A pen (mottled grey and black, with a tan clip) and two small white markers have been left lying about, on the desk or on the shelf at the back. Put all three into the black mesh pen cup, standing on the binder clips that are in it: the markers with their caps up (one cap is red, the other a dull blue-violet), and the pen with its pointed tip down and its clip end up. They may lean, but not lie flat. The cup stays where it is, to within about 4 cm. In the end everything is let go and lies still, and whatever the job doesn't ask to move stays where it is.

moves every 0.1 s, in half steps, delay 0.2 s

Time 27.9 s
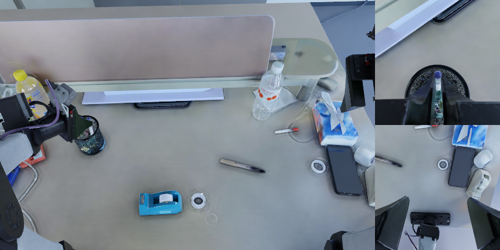C555 R597624343496589545600501505087 L431671367557540572579497439008

L497502506
L497502506
L497502506
L497502506
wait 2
L500500500500500502514
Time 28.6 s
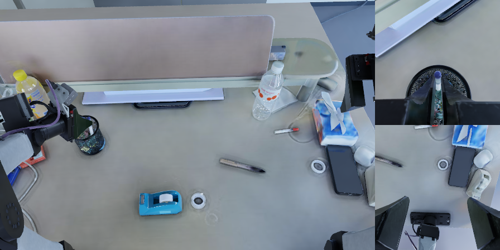C555 R597624343496589545600501505087 L430671367556540572579498439008

L500500500500500502512
L500500500500500500510
hold
hold
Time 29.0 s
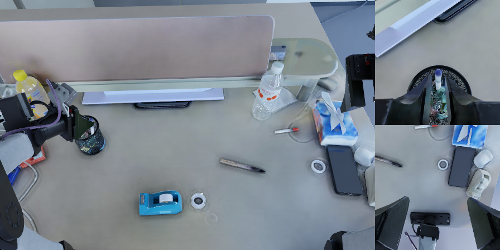C555 R597624343496589545600501505087 L430671367556540573580498440020

hold
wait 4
R499506508500508502460 L498476498
R496512514500514504460 L496452496
R493524527499530510464 L491428489500486498500
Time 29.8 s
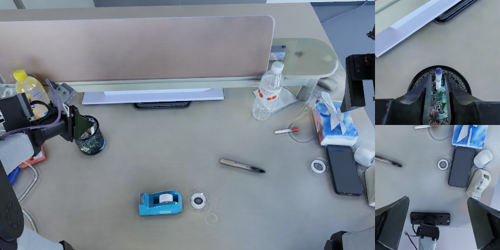C555 R597624343496589545600501505080 L430671367556540573580498440020

R490534539498540514488 L484402482500472498500
R489538549498548516493 L471392471502458496517
R490540557500554516500 L462402458501450494517
R489540559500556516500 L456434445493446489510
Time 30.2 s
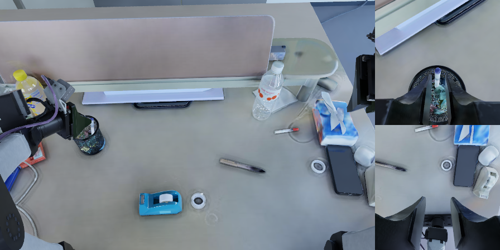C555 R596627345497590544600505496037 L430667366553540574582497443020

R489538561500558516500 L449460434487442487500
R489536561498558516500 L444472427485440486500
R491538561496558514500 L442472423487440487500
R492540557496558514500 L442474419489440487500
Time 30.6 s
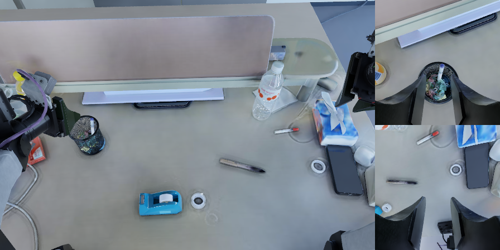C555 R594633352502591542594513469037 L424652360533536587594496466036

R492538557497558512500 L441478417491440487500
R494536556497560512500 L443488413489440487500
R494540554497560510500 L443492411489440487500
R494538554497560508500 L451496418489448489500
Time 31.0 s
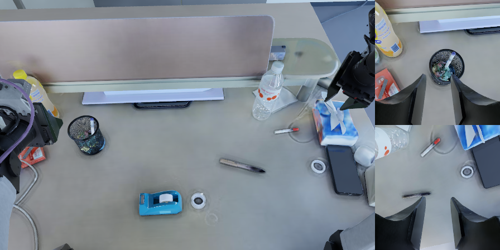C555 R593640359506593537582517445037 L416646349510537593599491493036

R494536552497560506500 L458502423491454489500
R495538550497560506500 L471506438491464491500
R497540548496560504500 L479508449491472493500
R499542542496560502500 L488506464492482495500
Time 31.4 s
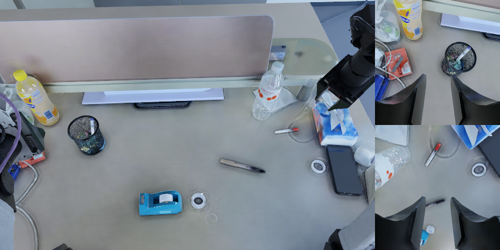C555 R592647365511595529563516424037 L409644339489538592598487517036

R500544538494558499500 L491504475496486498500
R499548530492558499500 L494500481498490500500
R501546524492556497500 L496498483500492500500
R500536516494544497500 L498496486500494502500
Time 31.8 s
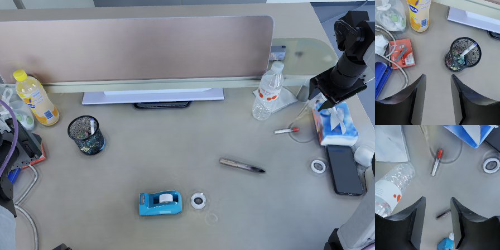C555 R591655370516596521541513410037 L408645335485541590596484524036

R503530510496534496500 L498494486
R503526506496526496500 L498494486
R502530504494520495500 L498494486
R500536502492516495500 L498494486
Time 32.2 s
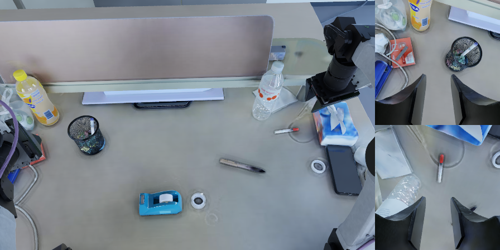C555 R591660373519597516522512403037 L408646335484541590596484524036

R500538500492510495500 L498494486
R500540496492506495500 L498494486
R500538496492504495500 L497494488
R500536498494504495500 L497498492
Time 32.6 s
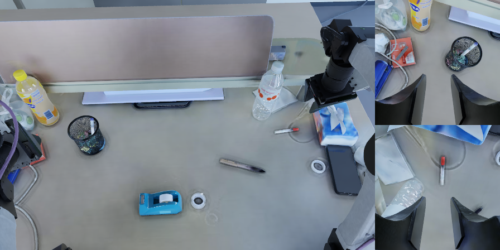C555 R591662373521597515516511402037 L408645335484541590596484525036

R500528498494504495500 L496502496
R500524498494502495500
R500518498494502497500
R500518496494502497500
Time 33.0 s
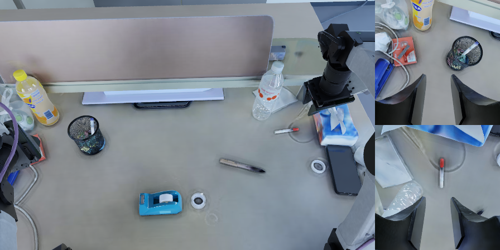C555 R591665374521597514515511402037 L408645334482541589595485526036

R501518494492502497500
R501520494492502497500
R501518494492502497500
R501518494492502497500
R501518494492502497500
R501518494492502497500
R501520494492502497500
R501516494494502497500
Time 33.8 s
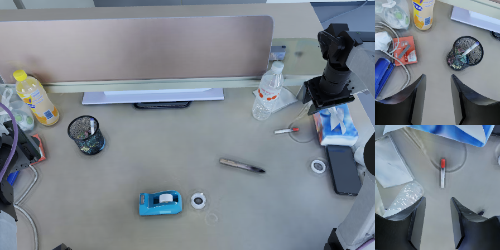C555 R591665374521597515515512402037 L408645333482541589595485526036

R500510496
R500504496
R500504496
R500504496
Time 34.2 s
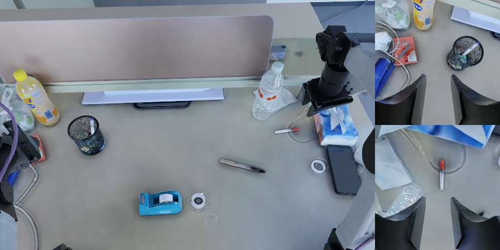C555 R591667374521597513514510402037 L407645333482541589595485526036

R500504496
R500504496
R498504496
R498504496
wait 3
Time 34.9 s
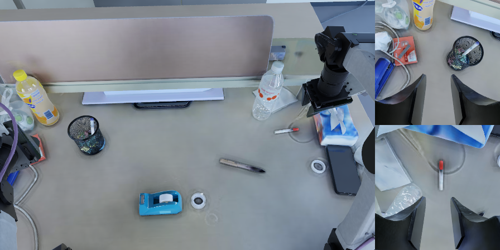C555 R591667374522597513514509401037 L407645333482541589595485526036

R500520500498502500493
R500538502498504500493
R499564506498506500500
R499582512500508502500
R498564514502506502500
R498558518504508502500
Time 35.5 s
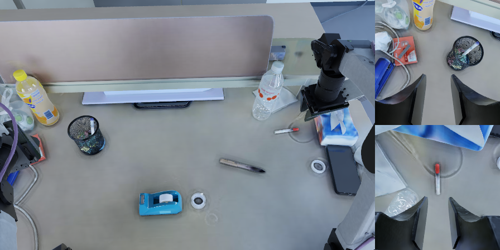C555 R591674372523597509512507401031 L407645333482541589595485526036

R500550522506508503500
R498552520506508503500
R498540514504506502500
R499534512
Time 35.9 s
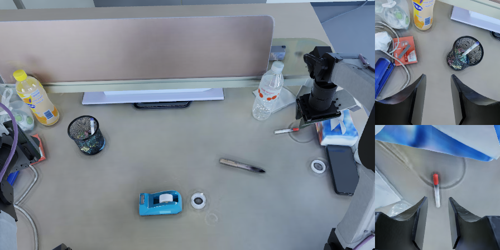C555 R591684373523597508509506401031 L407645333482541589595485526036

R499526512
R499528510
R499528508500502502500
R499520508
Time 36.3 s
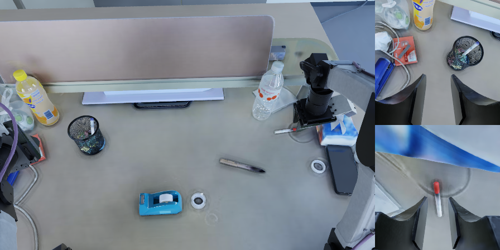C555 R591689374523597508507507400031 L407645333482541589595485526036

R499518506
R499516506
R500518504
R500516502
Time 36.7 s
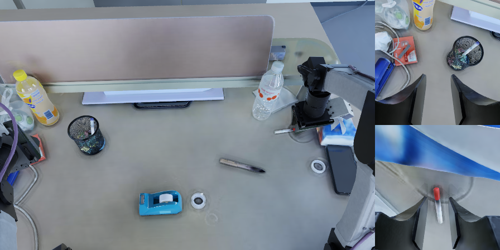C555 R591693374523597508507506400031 L407645333482541589595485526036

R500516500
R500514502
R500510502
R500508500
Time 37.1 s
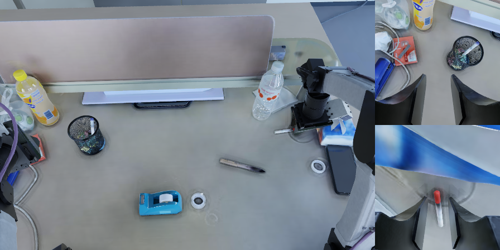C555 R591694375523597508506507400031 L407645333482541589595485527036

R498508500
R500508500
R500510500
R500508500
R498508500
R498508500
R500510500500502502470
R500510500500502502470
R500508500500502502485
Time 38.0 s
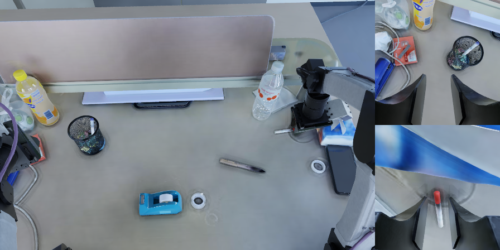C555 R591694375523597508506507400031 L407645333482541589595485527036

R500508500500500502494
R500508500500500502494
R498508500500500502494
R498508498
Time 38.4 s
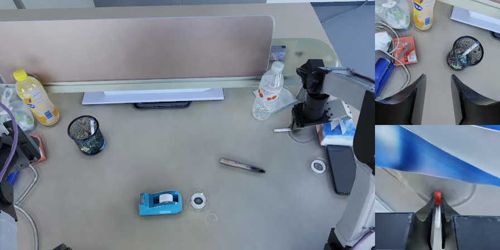C555 R591695375523597508506507400007 L407645333482541589595485527036

R498508498
R498508496
R498508498
R498508496
R498508498
R498508496
R498508496
R498484498
R498460496
R501422494504496500494
R503386488510490499494
R503370470523480496494
R503362454533470496494
R495378437537462492494
R486398442539458490494
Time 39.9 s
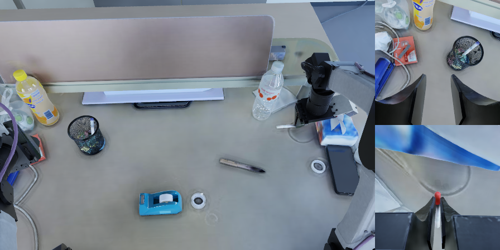C555 R591685372523597513510511401007 L407645333482541589595485527036

R471412455543456489494
R458414463545456489494
R445414474548456487494
R436414481550458487494
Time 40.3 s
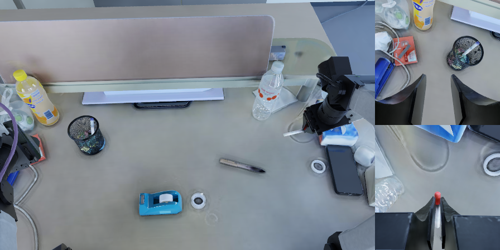C555 R588672359522592531527525407007 L407645333482541589595485527036

R429422488550460487494
R429428490547464489494
R449438503539474492494
R449440506541476492494
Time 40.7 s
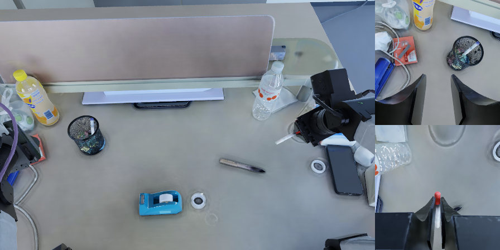C555 R577663352517583552548539422007 L407645333482541589595485527036

R441440508543476491494
R445444506539478492494
R438436511543478495494
R438434515545480493494
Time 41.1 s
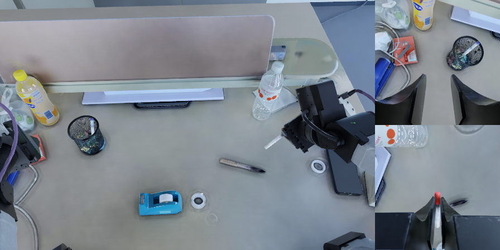C555 R568660350513576563559545433007 L407645333482541589595485527036

R444440514541482494494
R436438513543478495494
R434434517545480497494
R440436516543482497494
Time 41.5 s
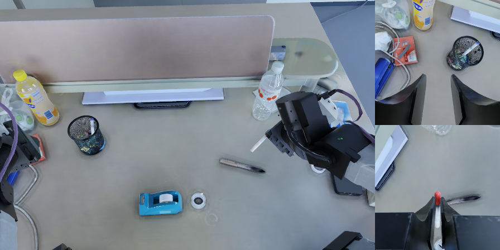C555 R556657348506567574570550449007 L407645333482541589595485527036

R430432516544480499494
R429434520545480497494
R434442519540480498494
R427444520541480496494
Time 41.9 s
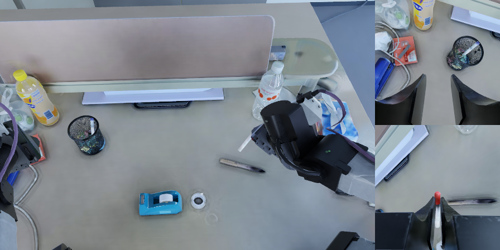C555 R545653348499554584578553467007 L407645333482541589595485527036

R421446522541478496494
R425446520538480498494
R421444520538478498494
R417442521540478498494
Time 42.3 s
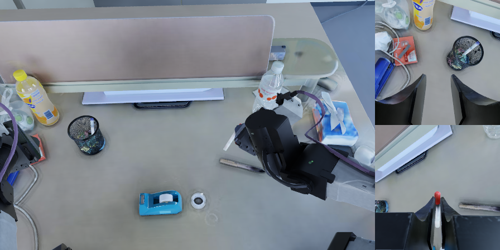C555 R533651348490543590584552485007 L407645333482541589595485527036

R422442518538478498494
R416442517538478498494
R414438517540476498494
R418438517538478500494
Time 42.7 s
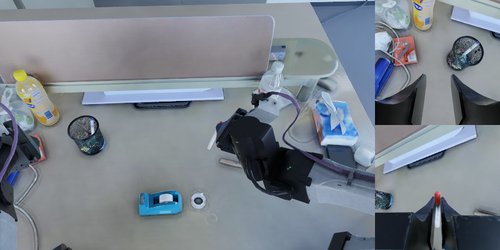C555 R522650349480533592588548501007 L407645333482541589595485527036

R412434516540476502494
R405424518542474505494
R406420516540472506494
R396414515540470506494
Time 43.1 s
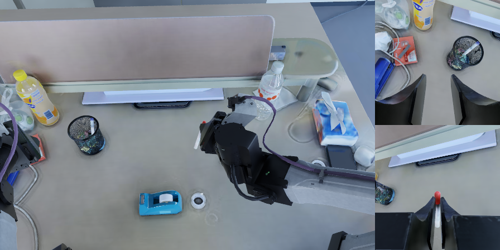C555 R511651350473524593590540516007 L407645333482541589595485527036

R390406514541468509494
R392408512541468509494
R390414510540466506494
R390416508540464504494
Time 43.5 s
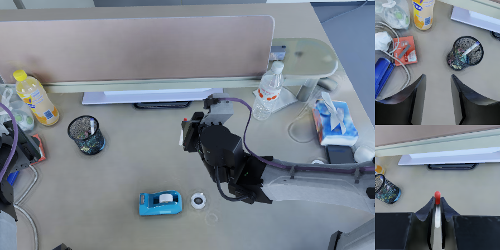C555 R498650352463515592589533531007 L407645333482541589595485527036

R392414508540466506494
R391418504540464504494
R389420504538464504494
R391422502538464504494
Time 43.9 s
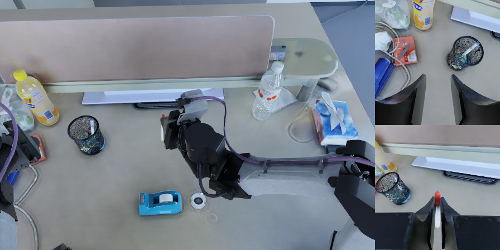C555 R486649354453508588586525544007 L407645333482541589595485527036

R389422502538462504494
R389426500538462502494
R389428500536462502494
R390432498536462502494
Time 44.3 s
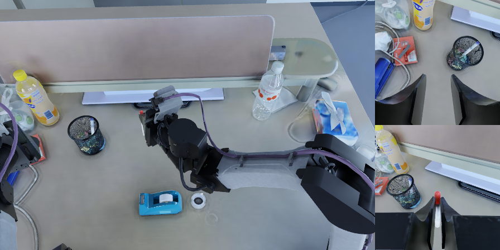C555 R472647355442502581580516557007 L407645333482541589595485527036

R390434496536462500494
R390442494536462498494
R392450494535462496494
R394458492531462493494
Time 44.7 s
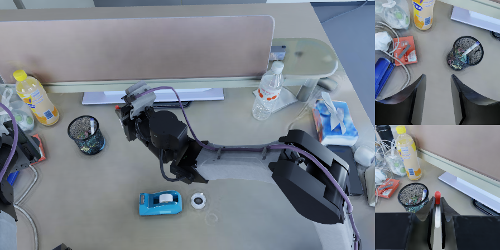C555 R455644358429495570570505571007 L407645333482541589595485527036

R402466491529464491494
R423470490525468493494
R437474489521472494494
R445476490519476496494
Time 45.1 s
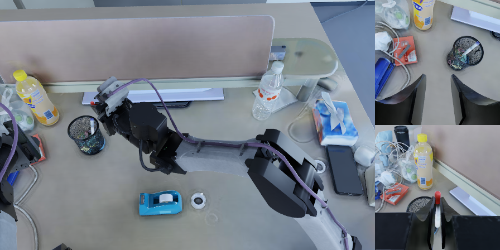C555 R441642359421491560561496579007 L407645333482541589595485527036

R451474493518478498494
R456474493518480498494
R463474492516482500494
R471470493516484502494
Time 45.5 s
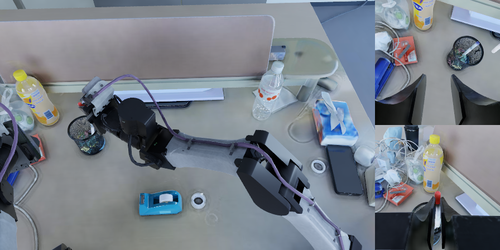C555 R433643359415492552552489584007 L407645333482541589595485527036

R479474494514488504494
R483478494512490503494
R482480496511490505494
R482480496511490505494
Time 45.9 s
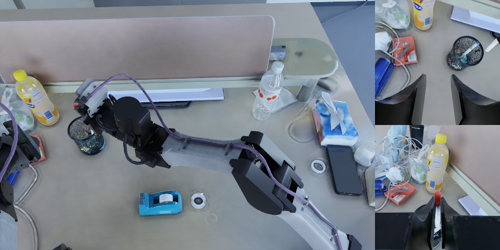C555 R430645358413493549549487586007 L407645333482541589595485527036

R484474496511490507494
R487466494513492507494
R489460495513492509494
R489456495513492509494
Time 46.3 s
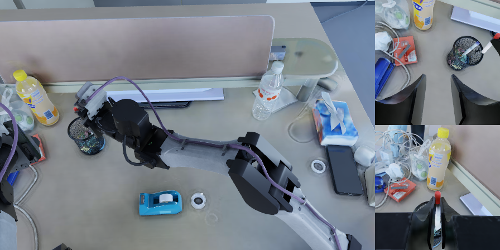C555 R429648358412495548548486587007 L407645333482541589595485527036

R489456495513492509494
R488456497513492509494
R488456497513492509494
R489456495513492509494
R489458495513492509494
R489458495511492509494
R489458495511492509494
R489458495511492509494
R489458495511492509494
R489458495511492509494
R490462497511494509494
R494474497509496507494
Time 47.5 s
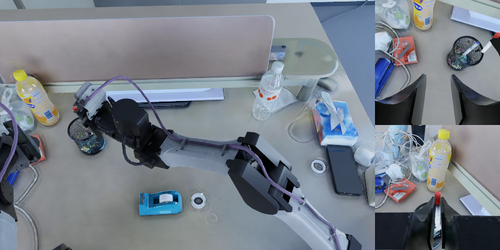C555 R428647358412493547547485587007 L407645333482541589595485527036

R498486500506498505494
R500490500504498504494
R500490502
R500490502
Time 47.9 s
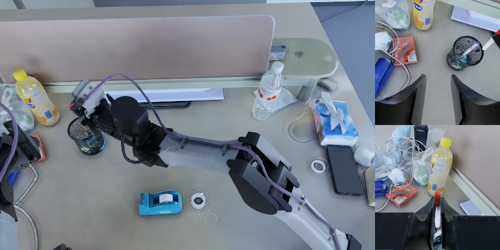C555 R427644358411491545546484587007 L407645333482541589595485527036

R500490502
R500490504
R500490504
R502488504
R502486504504500504494
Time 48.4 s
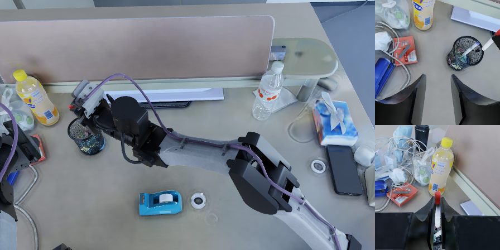C555 R427644357411491544545484588007 L407645333482541589595485527036

R502486502504500504494
R502486504504500504494
R492500503504502504494
R483512504504502504494
R469534505504502504494
R462554502
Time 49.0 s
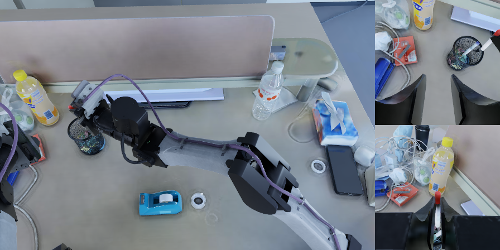C555 R426645358411491544545483588007 L407645333482541589595485527036

R470540499
R478538498
R488524501503502506494
R489516505505504509494
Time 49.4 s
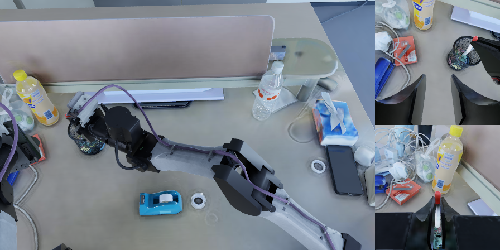C555 R421655357410492543543483589007 L407645333482541589595485527036

R493508505503504508494
R498510504503504506494
R500504502503504506494
R500500502503504508494
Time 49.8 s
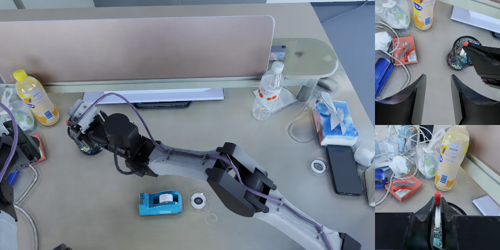C555 R419661357410492542543483589007 L407645333482541589595485527036

R500506502503504506494
R502508502502504504494
R502510502502504504494
R502508502502504504494
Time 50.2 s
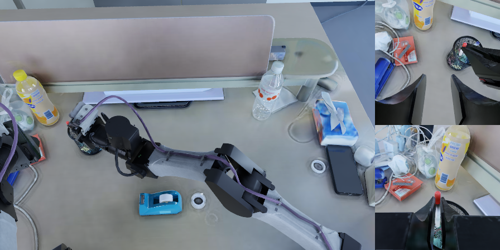C555 R419663357410491542543483589007 L407645333482541589595485527036

R502512502502504504494
R502514502
R502514502
R502508500
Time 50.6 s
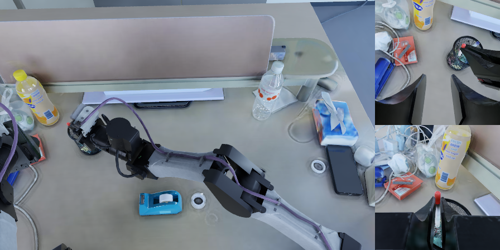C555 R419664357410490542543483588007 L407645333482541589595485527036

hold
hold
hold
hold
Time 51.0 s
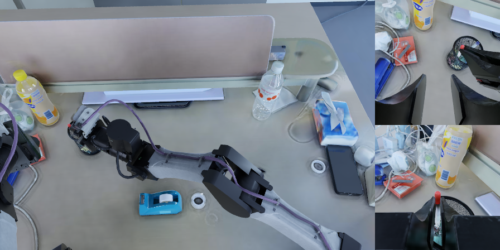C555 R419665357410490542543483589007 L407645333482541589595485527036

R504504502
R504508502
R504510502
R504514502
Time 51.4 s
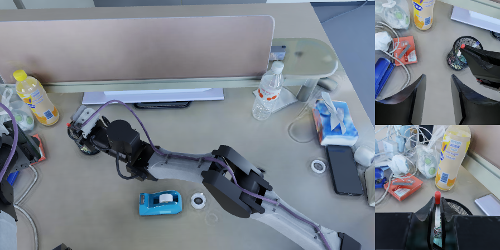C555 R419664357410488543544483588007 L407645333482541589595485527036

R504514502
R504514502
R504516502
R504516502
R504514502
R504514502
R502512502
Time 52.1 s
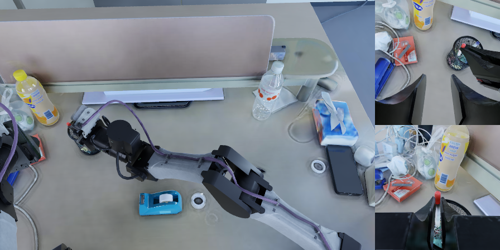C555 R419664357411487543545483588007 L407645333482541589595485527036

R502508502
R502508502
R502508500
R502506502
R502508500
R502506500
R502508502
R502506502
R500504502
R502504502500500500514
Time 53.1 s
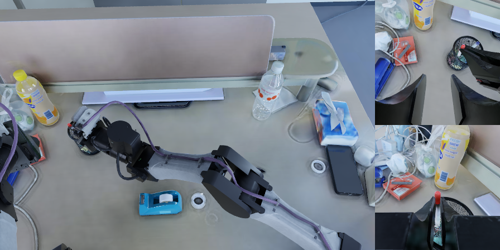C555 R419665357411488543545483588007 L407645333482541589595485527036

R500504500500500498512
R502504502500500500510
R502504502
R502504500
R500506500
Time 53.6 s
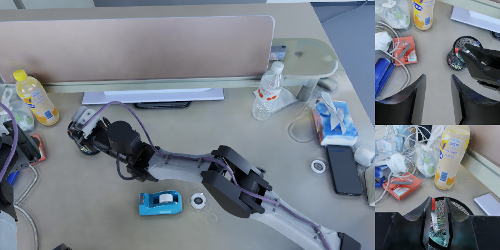C555 R419665357411488543545483588019 L407645333482541589595485527036

R500506502
R502506502
R500506500
R502504502
